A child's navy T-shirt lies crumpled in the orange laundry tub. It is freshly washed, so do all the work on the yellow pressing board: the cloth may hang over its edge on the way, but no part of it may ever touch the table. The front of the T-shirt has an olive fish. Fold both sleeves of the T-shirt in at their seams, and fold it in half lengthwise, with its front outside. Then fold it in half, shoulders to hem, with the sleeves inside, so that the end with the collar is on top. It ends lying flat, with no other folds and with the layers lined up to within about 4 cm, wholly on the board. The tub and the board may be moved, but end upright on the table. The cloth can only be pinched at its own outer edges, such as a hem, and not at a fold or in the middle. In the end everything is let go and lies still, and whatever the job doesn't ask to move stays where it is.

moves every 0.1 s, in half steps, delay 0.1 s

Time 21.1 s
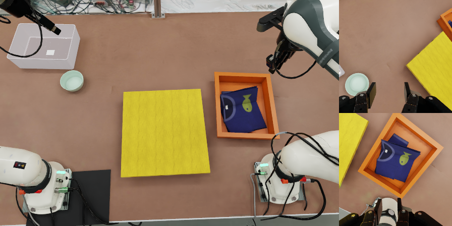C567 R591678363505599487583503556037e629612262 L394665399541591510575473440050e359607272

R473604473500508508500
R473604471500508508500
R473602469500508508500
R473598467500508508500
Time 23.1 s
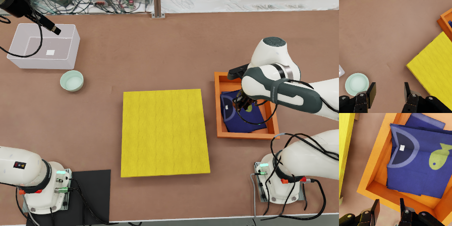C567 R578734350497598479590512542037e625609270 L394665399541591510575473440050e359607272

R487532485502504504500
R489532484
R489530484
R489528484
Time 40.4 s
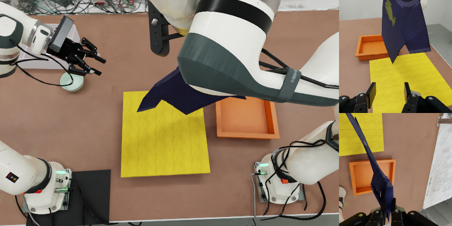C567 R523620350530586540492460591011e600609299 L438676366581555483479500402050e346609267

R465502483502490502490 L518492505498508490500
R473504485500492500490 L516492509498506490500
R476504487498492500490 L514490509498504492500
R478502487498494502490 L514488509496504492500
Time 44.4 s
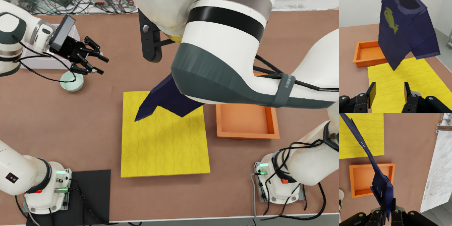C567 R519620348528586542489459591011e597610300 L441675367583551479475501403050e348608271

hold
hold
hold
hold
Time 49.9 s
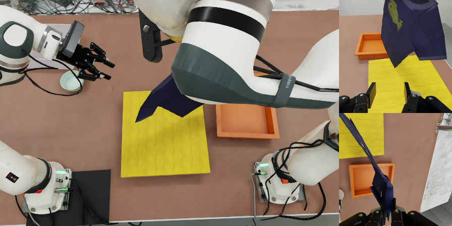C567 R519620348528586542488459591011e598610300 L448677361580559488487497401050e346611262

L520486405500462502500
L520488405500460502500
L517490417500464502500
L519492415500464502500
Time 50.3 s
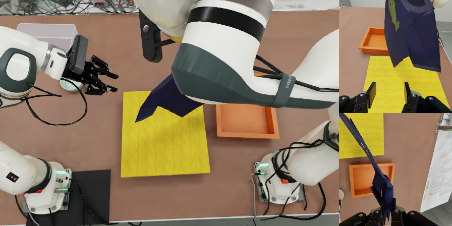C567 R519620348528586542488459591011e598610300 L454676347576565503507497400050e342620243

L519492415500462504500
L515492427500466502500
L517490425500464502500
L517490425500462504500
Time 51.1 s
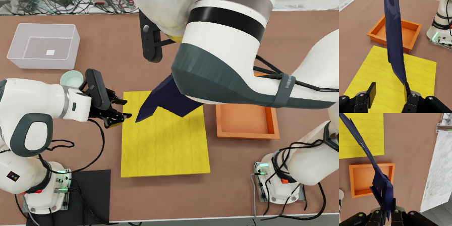C567 R519620348528586542488459591011e598610300 L465677324563573526540499408050e342639221

L513498468502480502500
L515504485500486500500
L514508495500490500500
L518506501500492498500
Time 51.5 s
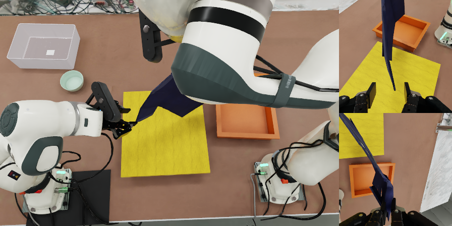C567 R519620348528586542488459591011e598610300 L468680320558575532547501412050e345644216

L520502505500496494500
L522498505498498492500
L522498505496500492500
L524498503494500492500
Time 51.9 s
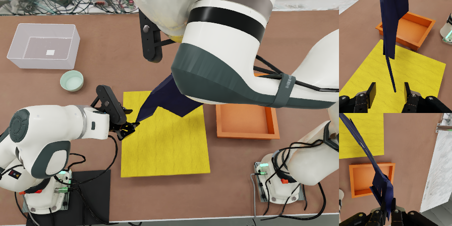C567 R519620348528586542488459591011e598610300 L469683321555575535550504413050e348645215

L524498503494502492500
L526498503496502490500
L524494501496502490500e514490505
L520490501496502492500
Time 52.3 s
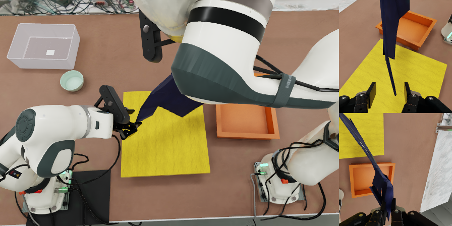C567 R519620348528586542488459591011e598610300 L470685322555576535550503414050e349643216

L516486499498504492500
L514482499498504492500
L512482496498504492500
L510482496498504492500
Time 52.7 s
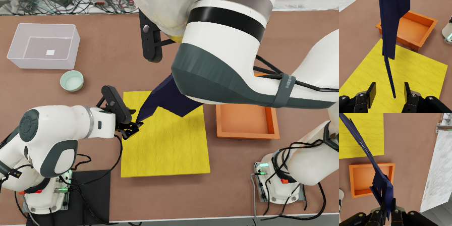C567 R519620348528586542488459591011e598610300 L472686322556576535551502414050e351642216

L508484498498504492500
L504486500498502494500
L500490502
L498494502
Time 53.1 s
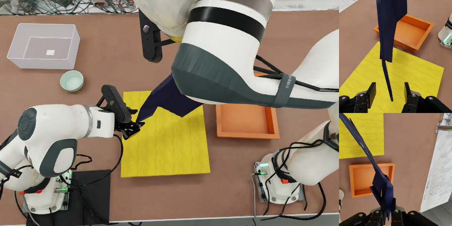C567 R519620348528586542488459591011e598610300 L473684322558574534550500413050e351642216

hold
hold
hold
L500502496
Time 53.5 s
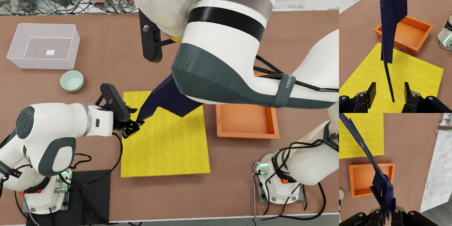C567 R519620348528586542488459591011e598610300 L473683322559574534550500413050e351642216

L500502496
L500502496
L500502496
L500502496
L500502496
L500502496
L500502496
L500502496
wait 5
L498502500500500502460
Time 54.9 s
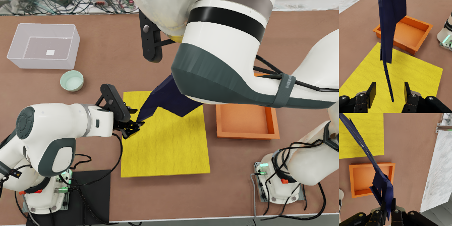C567 R519620348528586542488459591011e598610300 L473683322559574533549500413050e350642216

L498502500500500502460
L498502502500500500460
L498500502500500500468
L498500502500500500485
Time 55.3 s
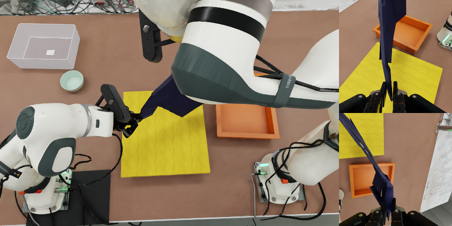C567 R519620348528586542488459591011e598610300 L473683322559574533549500413012e350642216

L498500502500500500487
L498500502500500500487
L498500502500500500487
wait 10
R499508484494502506490 L480480503500510512490
R499516468486504511490 L462460507497520522490
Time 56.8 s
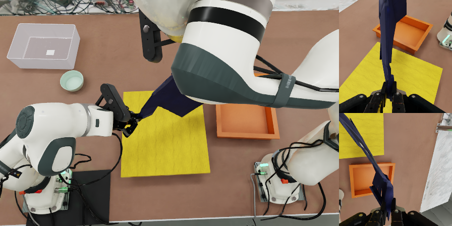C567 R518620347528587541489460591011e598610299 L472684322558575532549500413012e350641217

R502522456479508517490 L448440508495528532490
R506524452479510519490 L446424510493532534490
R508524452479510519490 L449420514493532536490
R508528450481510517490 L453422520493532536490
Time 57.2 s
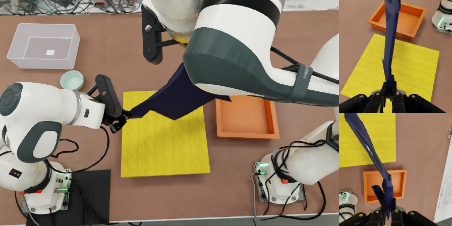C567 R517623340519594528495472596011e602609297 L462676322550584521534504406012e349637220

R510530450481510515490 L455424522493532538490
R510532448479508515490 L453424524493532538490
R508532448479508517490 L453422522492532540490
R508532450479510517490 L451420522492532540490
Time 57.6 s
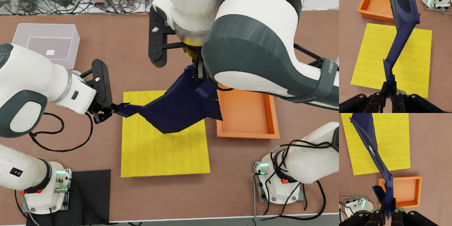C567 R517626332512598517500483599011e608607293 L454667323538592511518505402012e351630226

R510532450479508517490 L453418518492532540490
R512534448479508517490 L455418516492530540490
R520538449483500519490 L470418495492520540490
R528540451487494522490 L483418475494510540490
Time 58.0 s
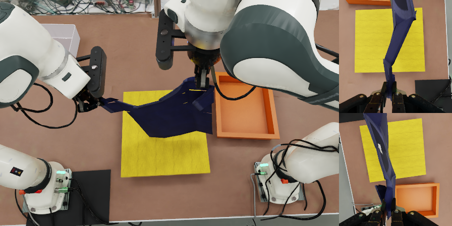C567 R517631324500600502506498600011e617607285 L444657324519598501499501400012e355621237

R540540458493484524490 L504424452497496536490
R548538462497480524490 L520432437501486534490
R547536464501476522490 L529442431503480530490
R546536462501476520490 L531446427505476530490
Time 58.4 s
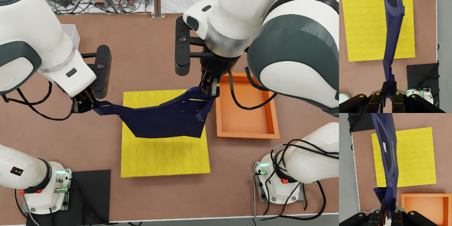C567 R521634320487599497500503600011e627608274 L445648314504600497500497400012e359617243

R542536460501474520490 L531448429505474528490
R540536460501472520490 L533446429505474528490
R529530467501478514490 L526456455505480520490e539482538
R527526463501480514490 L530458453503482518490e536482541
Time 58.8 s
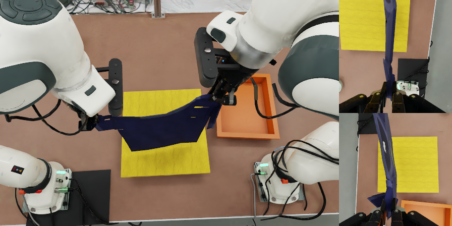C567 R526637316478598496491502600011e637612266 L449643303494600497510497401012e363616245

R526524455499480514490 L532458447503482518490
R526522447499476514490 L537456433501480520490
R522518457500480510490 L530462451503484516490
R524516451500482510490 L532462447503486514490
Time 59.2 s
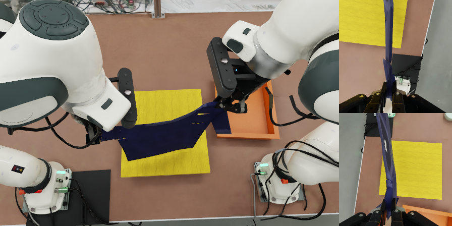C567 R530640312471596494484502599011e645616261 L452640294486599495518498402012e367614249

R522514443500482510490 L532462441502486512490
R525514435500482510490 L535460427501484514490
R518512447500484508490 L530466443502488510490
R520510437502486506490 L531470435502490506490
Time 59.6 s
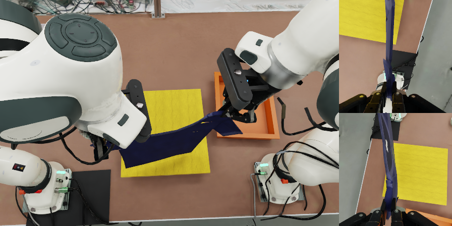C567 R533641306467594491479502598011e651620257 L456636285480598495523500403012e372612253

R519510427502488504490 L529474429500492504490
R519510419500488504490 L527476417500492504490
R517510431502490502490 L523480429498494504490
R515510433502492500490 L519484435498494502490
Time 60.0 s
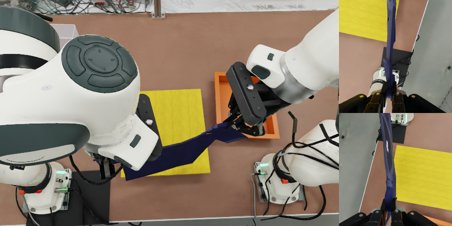C567 R536641298464593489475501597011e657624254 L460634276477597495525501403012e375612256

R512510436 L516486443
R511510436 L514486447
R510510440 L514488451
R512508446500496494490 L512488456
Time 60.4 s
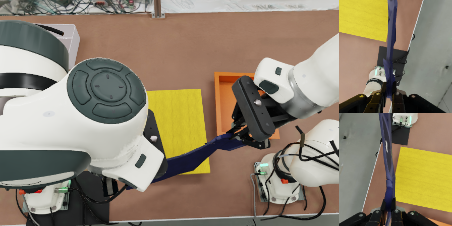C567 R537642291462592490473500596011e661628252 L462634268477597494526501403012e377612256

R512508452500496494490 L510490460
R512508456500496494490 L509490464
R512508458500496494490 L509490466
R512508458498496494490 L509490466
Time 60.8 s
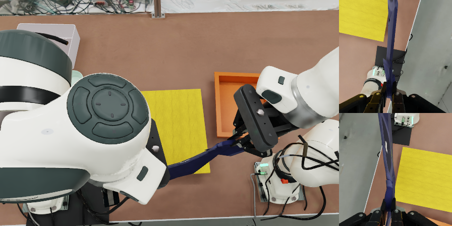C567 R538642287462592490473500596011e662629251 L462634264477597494526501403012e377612256

R514508459498498494490 L509490466
R513508464500498494490 L507490472
R511508468500496494490 L505490478
R511508472500496494490 L505490484
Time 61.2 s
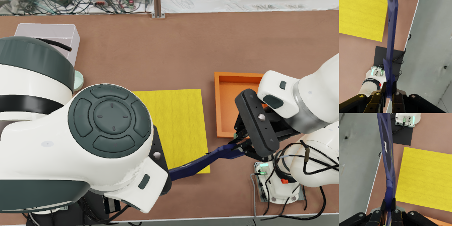C567 R538642285462592490474500597011e662630251 L463634262477597495526501403012e378612255

R511508474500496494490 L505490486
R509506476500496494490 L505490486
R509506476500496494490 L505490484
R507504480 L505492486
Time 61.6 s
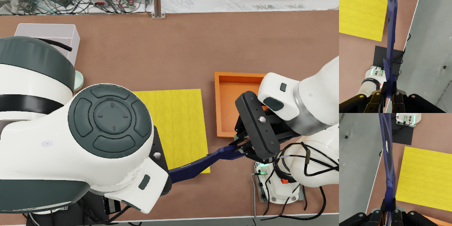C567 R539643284463592489473500596011e663630251 L463633261477597494527500404012e378613256

R505502486 L502494492
R504498494 L500498496
R502496500
R500496504
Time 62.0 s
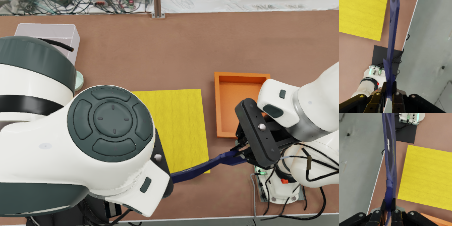C567 R539643281465593489472501596011e663630252 L463632260477597493528500404012e379613256

R500496504
R500496506
R500496506
R500496506
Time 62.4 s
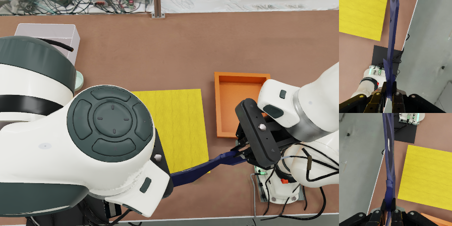C567 R539643281465593489472501596011e663630251 L463632260477597493528500404012e379613256

R500496506
R500498506
R500500506
R500500506
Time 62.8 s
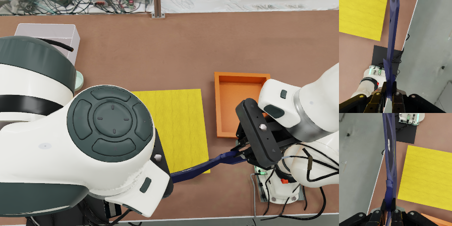C567 R539643281464593489472500596011e663630251 L463632260477597493528500404012e379613256

R500500506
R500500504
hold
hold
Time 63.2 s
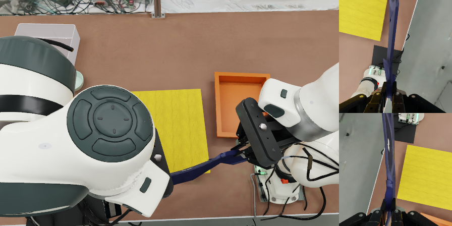C567 R539643282465593489472500596011e663630251 L463632260477597493528500404012e379613256

hold
hold
hold
hold
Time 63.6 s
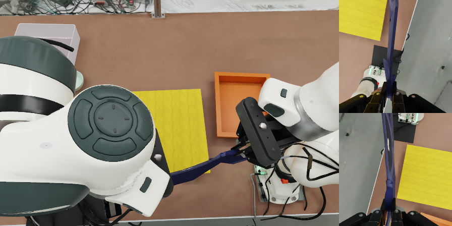C567 R539643282465593490472500596011e663630251 L463633260477597493528500404012e379613256

hold
hold
hold
hold
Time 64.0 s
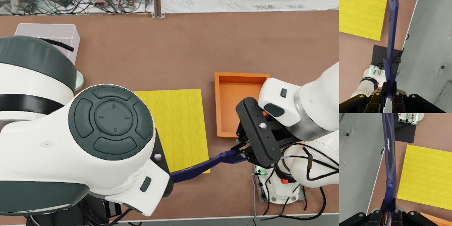C567 R539643282465593489472500596011e663630251 L463633260476597493528500404012e379613256

hold
hold
hold
hold
